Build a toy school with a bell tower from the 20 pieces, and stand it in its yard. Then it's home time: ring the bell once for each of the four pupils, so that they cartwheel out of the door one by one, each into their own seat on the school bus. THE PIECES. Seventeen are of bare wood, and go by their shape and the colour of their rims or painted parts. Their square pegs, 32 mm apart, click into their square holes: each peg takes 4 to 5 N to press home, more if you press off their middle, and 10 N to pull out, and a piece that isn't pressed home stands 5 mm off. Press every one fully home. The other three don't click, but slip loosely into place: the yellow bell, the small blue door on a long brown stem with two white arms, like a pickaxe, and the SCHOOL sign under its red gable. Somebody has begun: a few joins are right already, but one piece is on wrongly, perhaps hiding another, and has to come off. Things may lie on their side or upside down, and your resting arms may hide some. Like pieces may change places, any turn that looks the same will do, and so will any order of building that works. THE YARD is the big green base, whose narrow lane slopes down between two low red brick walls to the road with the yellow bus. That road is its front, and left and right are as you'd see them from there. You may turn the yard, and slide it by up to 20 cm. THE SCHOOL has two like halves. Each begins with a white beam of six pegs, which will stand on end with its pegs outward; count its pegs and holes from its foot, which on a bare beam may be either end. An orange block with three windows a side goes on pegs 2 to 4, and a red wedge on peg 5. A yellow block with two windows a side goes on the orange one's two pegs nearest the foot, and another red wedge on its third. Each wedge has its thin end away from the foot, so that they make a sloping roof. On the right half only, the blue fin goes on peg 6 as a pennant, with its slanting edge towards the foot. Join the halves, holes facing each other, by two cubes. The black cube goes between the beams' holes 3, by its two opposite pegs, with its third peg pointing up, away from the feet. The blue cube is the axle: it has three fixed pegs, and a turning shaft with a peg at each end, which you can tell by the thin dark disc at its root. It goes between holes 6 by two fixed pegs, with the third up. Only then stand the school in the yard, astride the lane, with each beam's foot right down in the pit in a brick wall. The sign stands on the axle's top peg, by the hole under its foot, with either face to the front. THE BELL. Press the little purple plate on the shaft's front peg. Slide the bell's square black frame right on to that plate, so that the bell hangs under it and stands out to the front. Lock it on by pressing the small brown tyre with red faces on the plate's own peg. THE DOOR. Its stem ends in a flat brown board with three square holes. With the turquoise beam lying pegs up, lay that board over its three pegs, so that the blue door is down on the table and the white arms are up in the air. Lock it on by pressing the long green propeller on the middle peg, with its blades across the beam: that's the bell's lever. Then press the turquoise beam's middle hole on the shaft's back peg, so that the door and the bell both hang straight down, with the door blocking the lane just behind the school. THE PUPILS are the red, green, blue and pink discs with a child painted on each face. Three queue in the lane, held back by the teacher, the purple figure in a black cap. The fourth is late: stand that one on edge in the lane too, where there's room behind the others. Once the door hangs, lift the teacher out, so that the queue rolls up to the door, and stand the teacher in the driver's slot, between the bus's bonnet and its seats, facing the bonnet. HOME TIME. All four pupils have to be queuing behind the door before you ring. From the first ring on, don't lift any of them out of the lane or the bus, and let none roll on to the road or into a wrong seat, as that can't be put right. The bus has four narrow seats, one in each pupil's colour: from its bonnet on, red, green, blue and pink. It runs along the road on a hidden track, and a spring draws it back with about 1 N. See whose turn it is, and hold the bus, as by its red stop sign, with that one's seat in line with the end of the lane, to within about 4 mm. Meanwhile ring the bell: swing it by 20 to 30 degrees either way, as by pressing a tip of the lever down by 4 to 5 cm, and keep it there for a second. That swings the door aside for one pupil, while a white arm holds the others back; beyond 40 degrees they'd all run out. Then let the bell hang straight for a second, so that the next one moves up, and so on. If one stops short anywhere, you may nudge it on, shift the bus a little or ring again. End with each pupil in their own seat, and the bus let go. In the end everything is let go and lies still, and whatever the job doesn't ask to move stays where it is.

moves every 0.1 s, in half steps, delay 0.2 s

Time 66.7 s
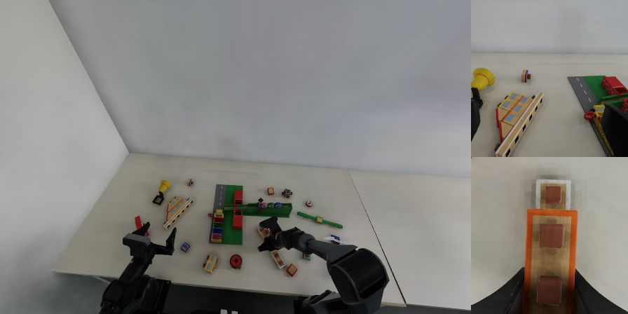C546 R547719330487596527591501541031 L439674328520520596598498479100

R502502502
hold
hold
R500502500
R500502500
